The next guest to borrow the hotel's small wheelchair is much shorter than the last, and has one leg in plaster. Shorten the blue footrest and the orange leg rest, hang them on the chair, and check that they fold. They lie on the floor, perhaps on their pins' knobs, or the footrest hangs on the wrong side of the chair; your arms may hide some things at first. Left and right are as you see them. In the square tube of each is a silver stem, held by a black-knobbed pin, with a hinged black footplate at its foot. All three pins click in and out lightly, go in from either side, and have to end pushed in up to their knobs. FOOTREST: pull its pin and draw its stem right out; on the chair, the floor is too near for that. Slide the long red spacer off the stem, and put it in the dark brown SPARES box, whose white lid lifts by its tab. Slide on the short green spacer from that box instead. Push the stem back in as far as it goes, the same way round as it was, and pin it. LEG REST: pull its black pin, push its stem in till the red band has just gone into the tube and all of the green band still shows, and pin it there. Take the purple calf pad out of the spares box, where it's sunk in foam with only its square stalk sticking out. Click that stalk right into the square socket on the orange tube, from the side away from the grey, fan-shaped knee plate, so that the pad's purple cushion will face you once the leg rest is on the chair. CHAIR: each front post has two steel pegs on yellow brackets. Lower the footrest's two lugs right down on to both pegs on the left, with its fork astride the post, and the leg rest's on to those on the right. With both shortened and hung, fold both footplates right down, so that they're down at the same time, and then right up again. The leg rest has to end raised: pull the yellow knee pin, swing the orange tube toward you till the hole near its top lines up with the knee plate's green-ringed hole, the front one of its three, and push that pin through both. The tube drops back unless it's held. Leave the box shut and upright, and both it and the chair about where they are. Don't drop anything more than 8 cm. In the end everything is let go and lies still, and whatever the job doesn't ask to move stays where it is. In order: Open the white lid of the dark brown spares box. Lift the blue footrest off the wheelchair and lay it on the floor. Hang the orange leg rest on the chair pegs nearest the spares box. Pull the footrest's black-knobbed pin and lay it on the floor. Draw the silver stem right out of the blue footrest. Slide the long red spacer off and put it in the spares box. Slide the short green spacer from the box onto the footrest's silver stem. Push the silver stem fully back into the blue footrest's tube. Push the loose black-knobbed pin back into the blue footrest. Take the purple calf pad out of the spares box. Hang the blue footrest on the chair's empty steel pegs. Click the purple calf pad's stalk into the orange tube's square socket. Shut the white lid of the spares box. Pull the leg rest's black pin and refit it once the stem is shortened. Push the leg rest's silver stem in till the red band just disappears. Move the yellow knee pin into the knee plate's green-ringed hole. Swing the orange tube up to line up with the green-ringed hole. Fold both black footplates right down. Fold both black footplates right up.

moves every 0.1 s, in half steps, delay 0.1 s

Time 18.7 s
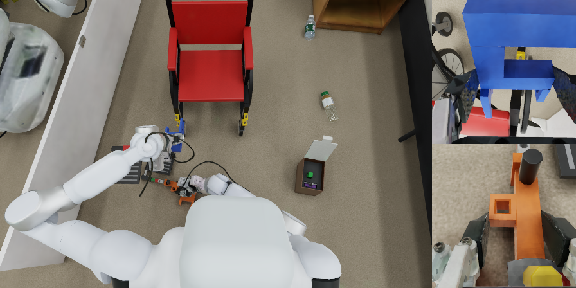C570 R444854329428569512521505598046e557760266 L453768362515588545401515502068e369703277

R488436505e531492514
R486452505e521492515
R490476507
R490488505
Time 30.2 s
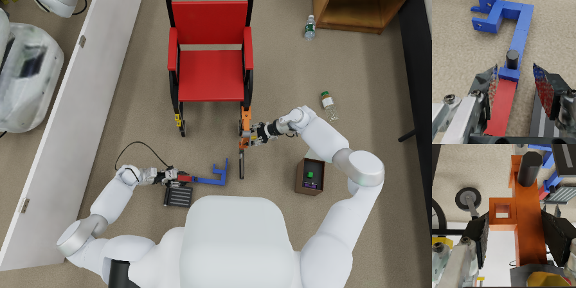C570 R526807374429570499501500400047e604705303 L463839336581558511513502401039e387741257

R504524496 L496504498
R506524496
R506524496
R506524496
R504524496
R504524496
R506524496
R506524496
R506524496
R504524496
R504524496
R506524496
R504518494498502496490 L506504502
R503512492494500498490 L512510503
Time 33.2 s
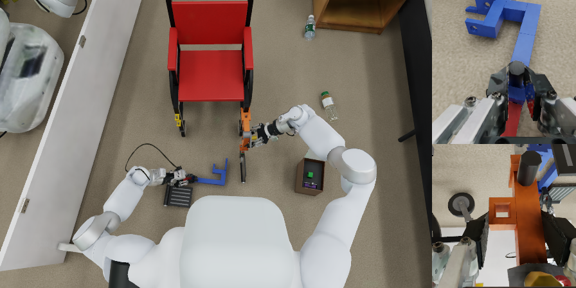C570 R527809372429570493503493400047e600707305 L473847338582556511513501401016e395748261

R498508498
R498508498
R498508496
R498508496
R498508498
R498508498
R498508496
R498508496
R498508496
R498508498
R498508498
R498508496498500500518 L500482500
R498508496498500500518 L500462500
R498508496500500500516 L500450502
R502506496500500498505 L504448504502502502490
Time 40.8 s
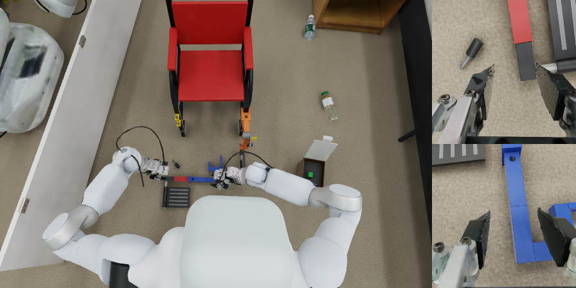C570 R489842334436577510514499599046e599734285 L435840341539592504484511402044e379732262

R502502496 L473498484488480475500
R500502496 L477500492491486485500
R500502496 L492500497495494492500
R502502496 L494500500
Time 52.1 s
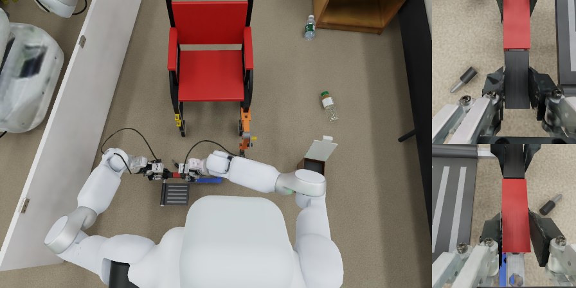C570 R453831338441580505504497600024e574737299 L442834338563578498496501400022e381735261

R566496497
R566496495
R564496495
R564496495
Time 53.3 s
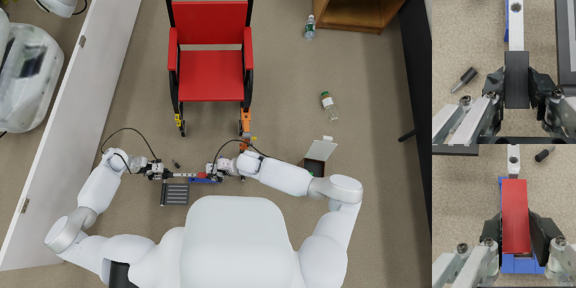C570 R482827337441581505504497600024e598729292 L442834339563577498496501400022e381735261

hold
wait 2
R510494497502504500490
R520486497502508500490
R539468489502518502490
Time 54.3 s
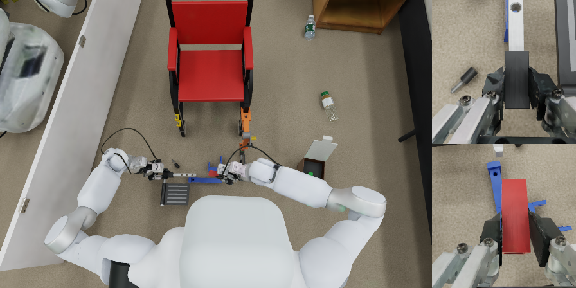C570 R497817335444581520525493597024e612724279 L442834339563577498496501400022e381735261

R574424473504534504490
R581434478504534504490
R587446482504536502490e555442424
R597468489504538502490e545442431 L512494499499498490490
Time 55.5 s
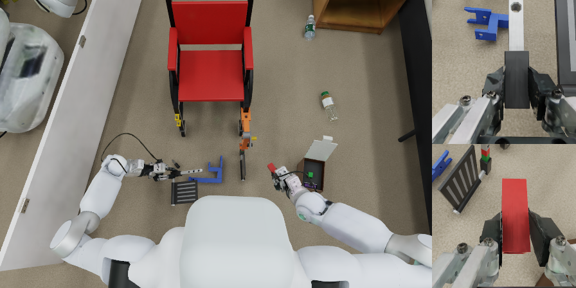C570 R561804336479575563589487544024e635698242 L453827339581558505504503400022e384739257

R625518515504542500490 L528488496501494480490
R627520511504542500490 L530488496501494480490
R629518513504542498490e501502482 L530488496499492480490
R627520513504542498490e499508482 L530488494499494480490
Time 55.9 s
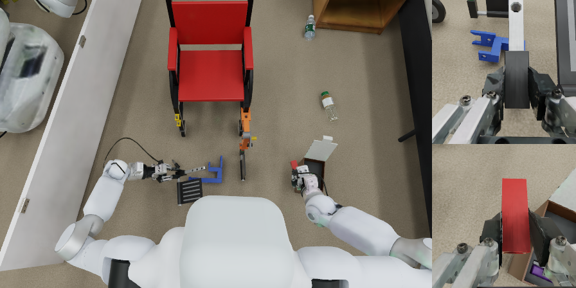C570 R586807339499572569598487515024e636695240 L459824339588546509509502400022e387742255

R627520515504542500490 L530488494501494480490
R619524514504540500490 L516494497499496488490
R613526512504538500490 L506502496
R571544507502524500490
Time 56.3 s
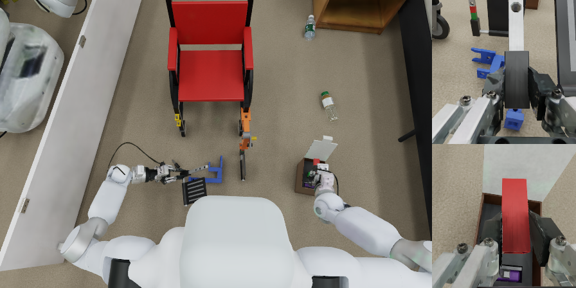C570 R610811342519570568598487486024e635697238 L463822338593536512512501401022e390744254

R536560503502512498490
R510554497
R504540494
R504518498
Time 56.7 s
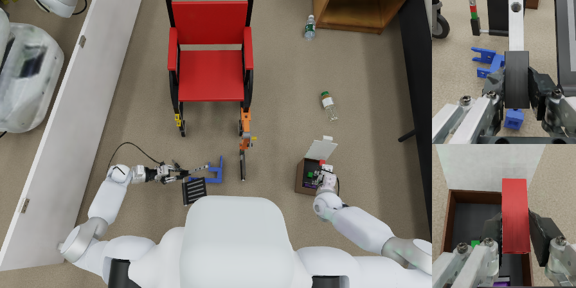C570 R617820343525569568597487478024e634704239 L463822338593536512513501401022e390744254

R500508496
R500504496
R500504496
R500504496
R498504496
R498504496
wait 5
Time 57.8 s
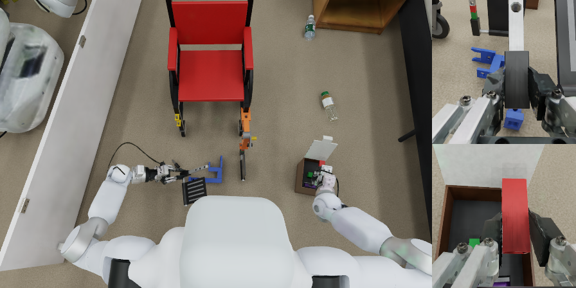C570 R617822343525569567597486478024e633706240 L463822338593536512513501401022e390744254

hold
R500506502486498501490
R498510504474496502490
R499502518474496502490
R501502520474496502490
R499516516486498501490
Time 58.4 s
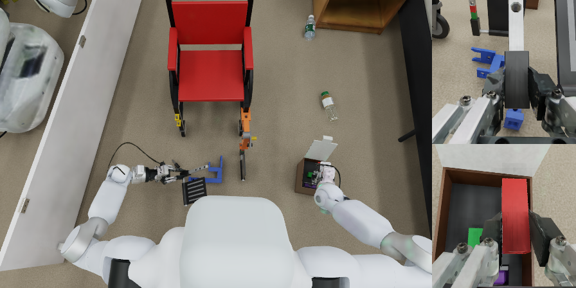C570 R616825342523581554597484483024e633706242 L464822338593536512513501401022e390744254

R501526516
R500536504
R502534500
R502518500498500500514
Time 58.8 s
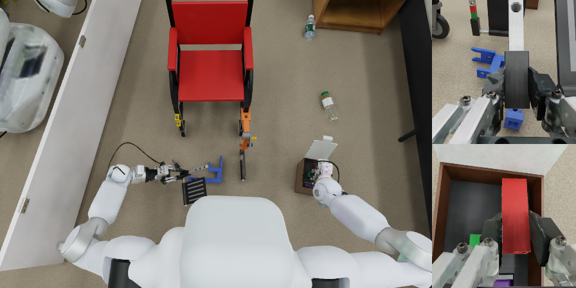C570 R616830344522583551597483484024e631710245 L464822338593536512513501401022e390744254

R502508498498500500506
hold
hold
hold
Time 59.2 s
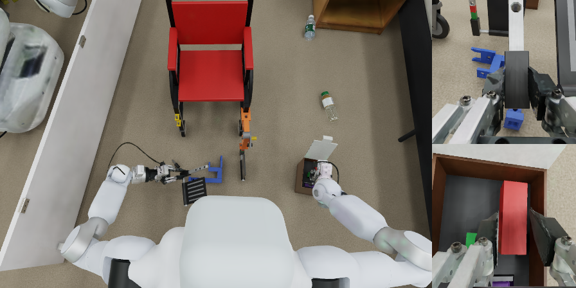C570 R617832344523583551597483484030e631711245 L464822338593536512513501401022e390744254

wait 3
R500478502
R500458502
R502448504500496500500
R498450502500490502500
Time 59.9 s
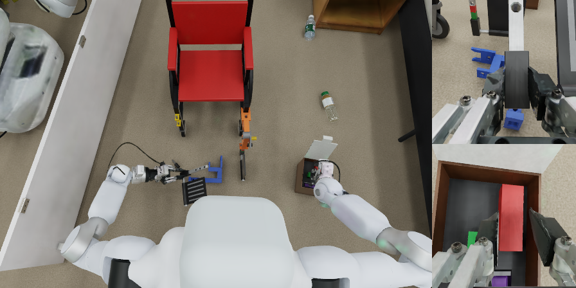C570 R616829343522584550597483484029e632709244 L464822338593536512513501401022e390744254

R496468496498468502505
R498482494496448504505
R505496484494438504500
R513498483494436502500
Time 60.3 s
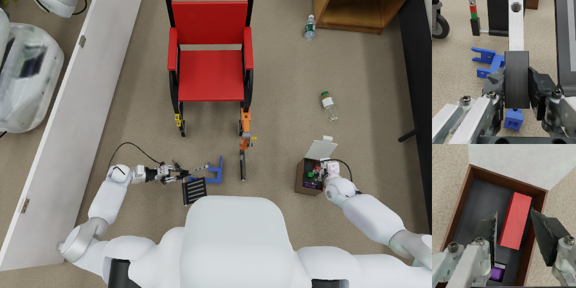C570 R613822343504585553598487513033e635699242 L464822338593536512513501401022e390744254

R513500485492434503500
R511500489494434502500
R515500491494434502500e497516508
R511502489494434502500e491532517
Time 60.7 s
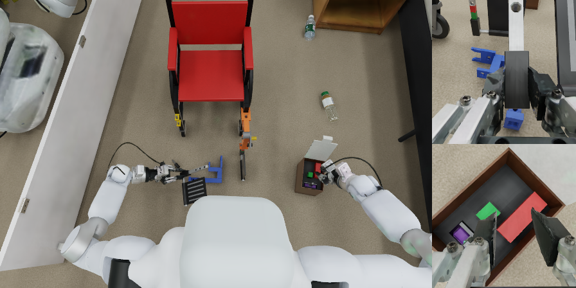C570 R613822340476587543580492560034e636695242 L464822338593536512513501401022e390744254

R510500493494436504500
R510500493494436504500
R512498501496442504500
R512500499496448502500
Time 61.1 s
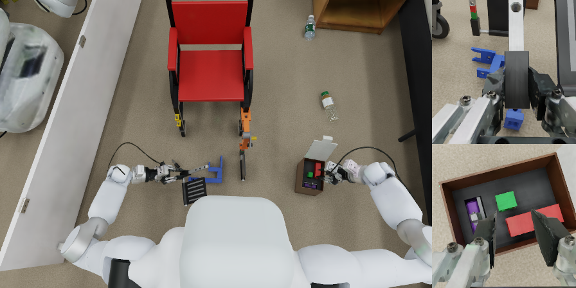C570 R612822336455587522541498591034e634702248 L464822338593536512513501401022e390744254

R510500501498466500500
R506500504500480500500
R506500500500492500500
hold
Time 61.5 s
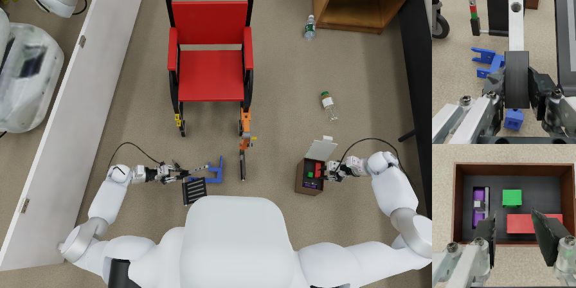C570 R613822336451586510520500598034e631707256 L464822338593536512513501401022e390744254

hold
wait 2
R490518503
R480536503
R472548502498498500500
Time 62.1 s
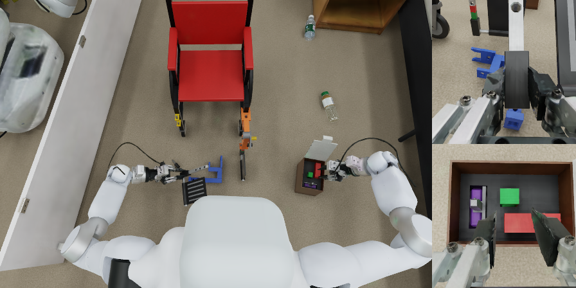C570 R612824337451586511520499598034e630709257 L464822338593536512513501401022e390744254

R474548498
R478542502
R478540500
R486526497498498500466
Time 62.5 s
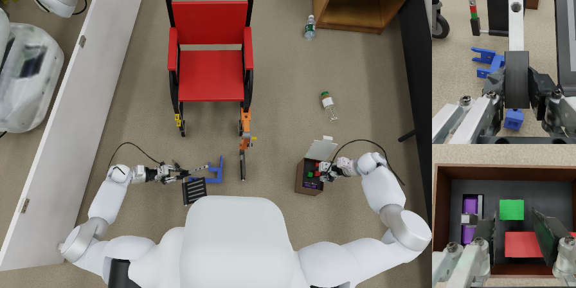C570 R607832338451587510519500598034e627713260 L464822338593536512513501401022e390744254

R496510494498498500466
R502502498500500500477
R502502498500500500477
R502502498500500500477
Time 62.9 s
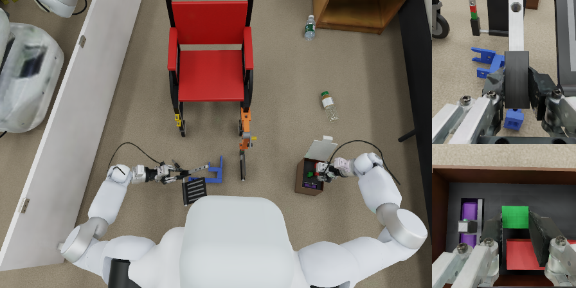C570 R606835338450586509519500598024e626715261 L464822338593536512513501401022e389744254

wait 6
R500496498 L500504498501502510490
R500488498 L502506496499504518490
R500470498 L504500496501506520490
R498456502 L508500495501506520490
R494442506 L508502493499506520490
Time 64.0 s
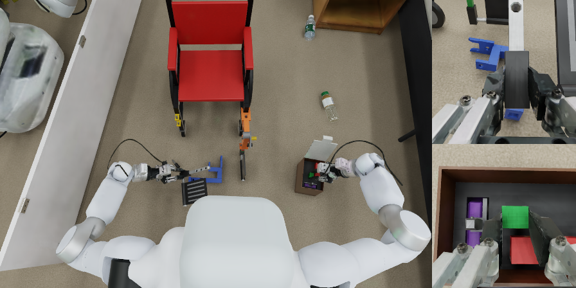C570 R606832336451587508519501598024e628713259 L463823338588547510510502401022e387742254

R489436509 L508502493499508520490
R446442506502498500490 L506502496501508520490
R404454501502496500490 L504498502501506520490
R369458495502492502490 L506500500501506520490
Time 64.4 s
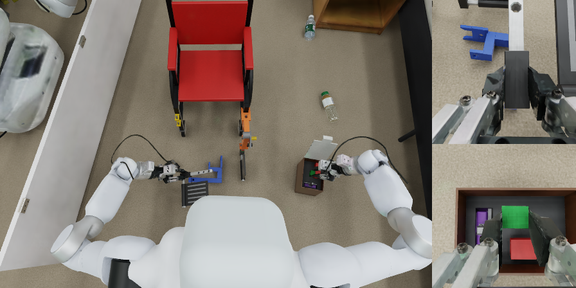C570 R602822337452587509520501598024e631707255 L464825336580560506506502400022e384739254

R369462491502490500490 L506500498501506520490
R373462491502492500490e499506490 L506500496499506520490
R371462491502492502490e496514496 L506500498500506522490
R369460493502492502490 L506500500501506520490
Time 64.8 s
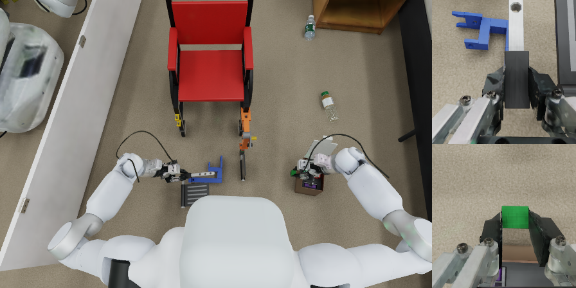C570 R578815335453588507516501599024e632706253 L464826336570572503502501400022e383737256

R367460493502492502490 L506500498501508520490
R367458495502492502490 L504502498500508522490
R371460495502494500490 L506498498501506520490
R375468497502494500490 L508496499501504510490
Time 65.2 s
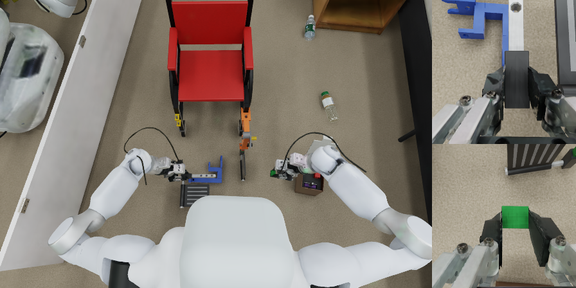C570 R554809333453588505513501599024e630710256 L464827336558582500498501400022e383737259

R377476497502492502490e468550534 L506498498
R388502498502492502490e461558537
R396520499502492502490
R406542501500494500490
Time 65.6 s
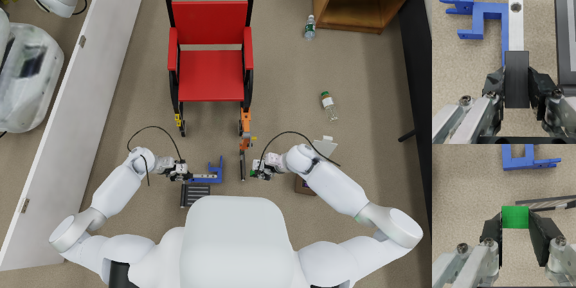C570 R531807333453588504509500600024e623719263 L466826335556583499496501400022e383737261

R412554504500494498490
R416556506500494498490
R418552506500494498490
R434538507
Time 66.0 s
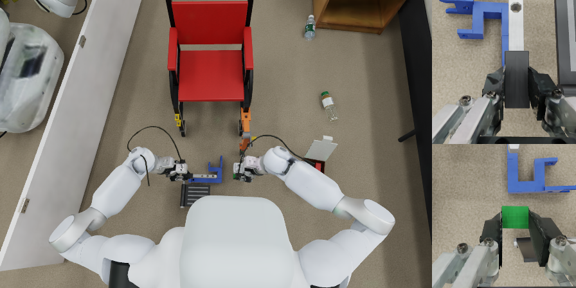C570 R514818333454589502504500600024e613730271 L465826335556583499496501400022e383737261

R446524506
R456514507
R456512505
R474506504
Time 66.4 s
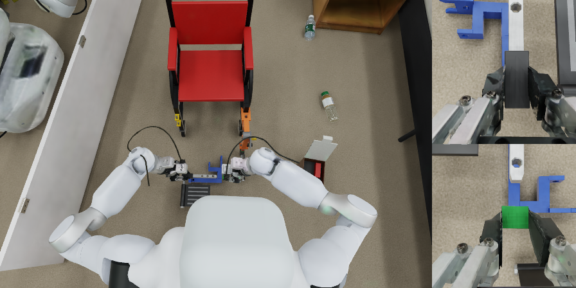C570 R503823333454589502504500600024e605735276 L465826335556583499496501400022e383737261

R492500505
R500498504
R500498504e498506494
R500498504
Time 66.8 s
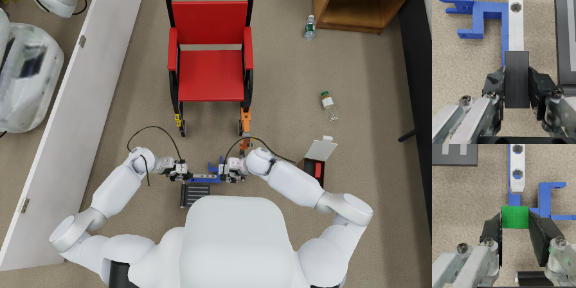C570 R501824333454589502503500600024e603736276 L465826335556583499496501400022e383737261

R496496502
R496496502
R498496502
R498496502
R498496502
R498496502
R498496502
R498498502
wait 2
R490502505500498504490
R482504505501498508490
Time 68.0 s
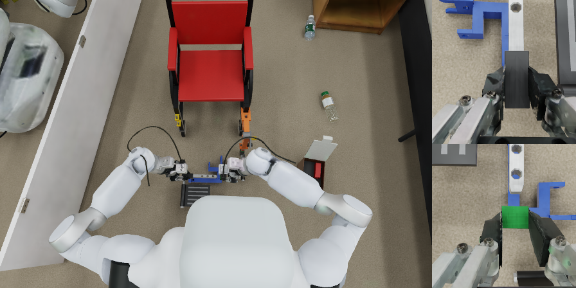C570 R500824334454589502503500600024e602737276 L465826335556583499496501400022e383737261

R478504504
R478504502
R474500502
R476502502
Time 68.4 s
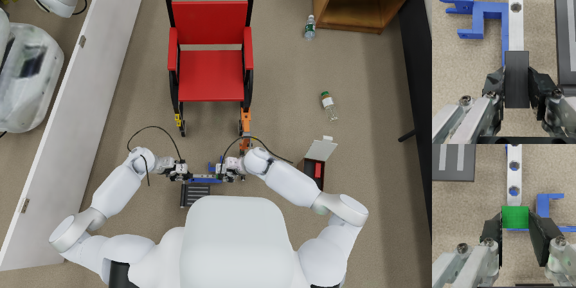C570 R496825334451587501503500600024e600739277 L465826335556583499496501400022e383737261

R468502502
R460500503
R454500503
R456500503
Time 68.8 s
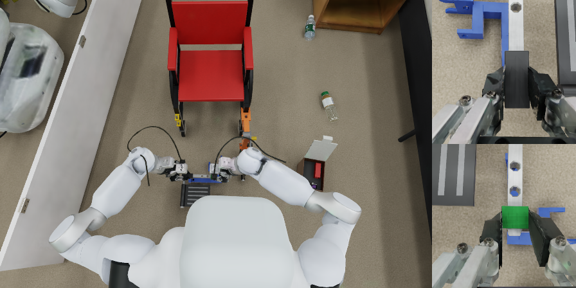C570 R490825334451587501503500600024e596741278 L465826335556583499496501400022e383737261

R456500503
R456500503
R472500502
R490500503
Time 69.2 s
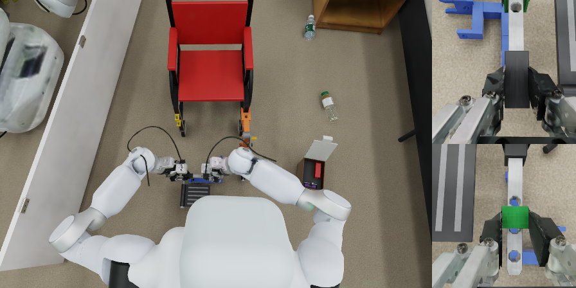C570 R481825335451587501503500600024e590743281 L465826335556583499496501400022e383737261

hold
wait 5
R498498500500500500517
R498498500500500500517
R500500500500500500515
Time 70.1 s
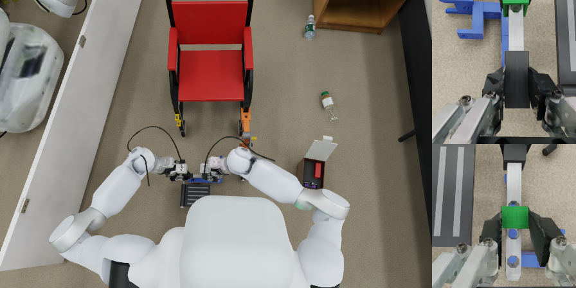C570 R480825335451587502503500600029e589743282 L465826335556583499496501400022e383737261

R502500498500500500505
R502500498
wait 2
R520470499
R536438497
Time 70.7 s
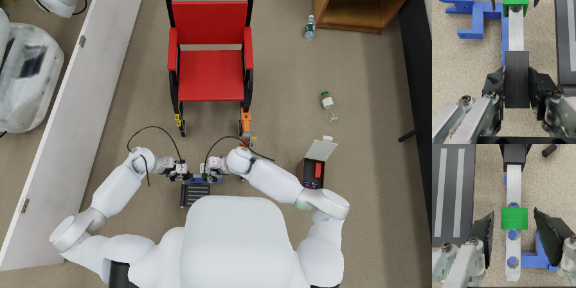C570 R481824334451587501503500600039e590743282 L465826335556583499496501400022e383736260

R529446506 L454514501
R509470507 L410526504502498502490
R500492498 L376536509500496506490
L382534508
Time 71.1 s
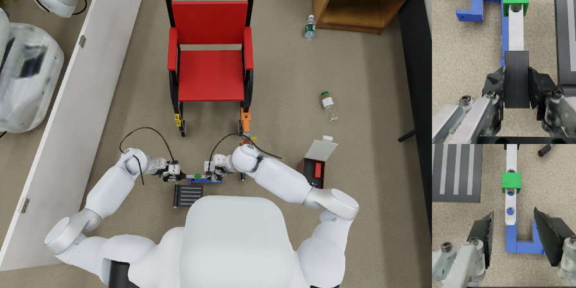C570 R485816334451587501503500600039e594740282 L454830336555583500496502400022e380734259

L384534508
L380534509500496502490
R490518505502500506507 L388536510
R478536506505500512507 L396538509500496504490
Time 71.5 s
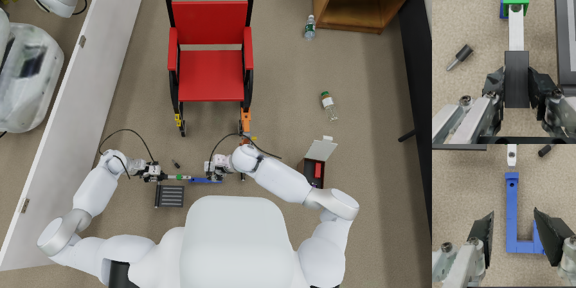C570 R484816335450587502502499600040e594740281 L432836337555584500496503400022e378731259

R474552500505500514505 L440552506
R472552498505500514500 L482562503
R474552502505500514500 L516564499
R474552504505500514500 L514560499e539538515
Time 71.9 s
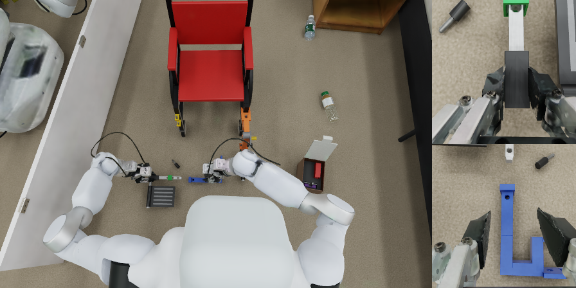C570 R479824336442581506502494600045e592744277 L423847338553585501497503400022e381734261

R476552504505500514500 L508540501e529528510
R474552502505500514500 L506524504
R476554502505500512500 L498508506
R476554502505500512500 L500502504
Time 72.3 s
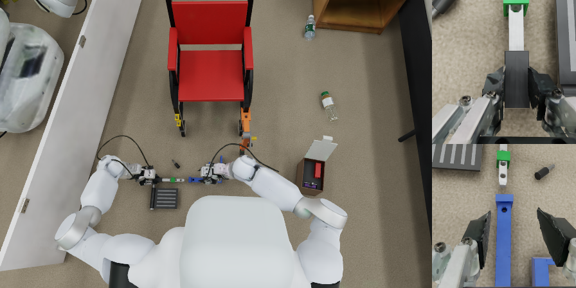C570 R473833337433574509502490599045e587748274 L425854338553585501498502400022e386739263

R486534499502500506500
R498518494
R498504498
hold
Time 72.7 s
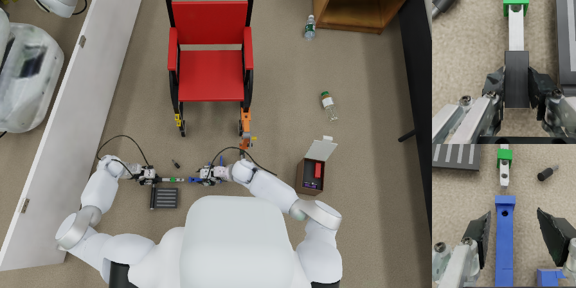C570 R471839337431571510502488599045e584750273 L425855338553585501498502400022e386739264

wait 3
R504508498
R508514497
R520532497498502496500
R528544496496502494500
R534556494495502492500
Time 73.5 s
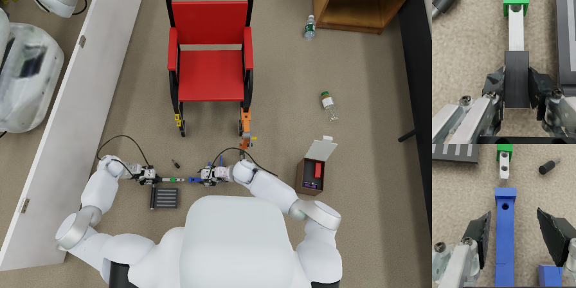C570 R473842338432572510503488599045e583751273 L425855338553585501498502400022e386739264

R536564493495502490500
R514554495498502494500
R490542499
R486522497498500500460
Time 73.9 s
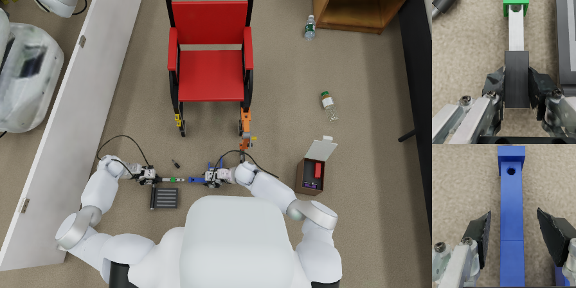C570 R477853337435575510503490599045e581752273 L425855338553585501498502400022e386739264

R496510496498500500460
R504502500500500500465
R502500500500500500479
R502500500500500500479
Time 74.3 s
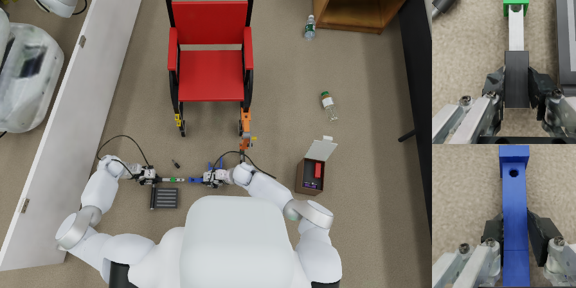C570 R476855337435575509503491600022e578752274 L425855338553585501498502400022e386739264

R502500500500500500479
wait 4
R500494500490500499490
R500488498480500499490
R500490506486500501490
R499496508
R498498504
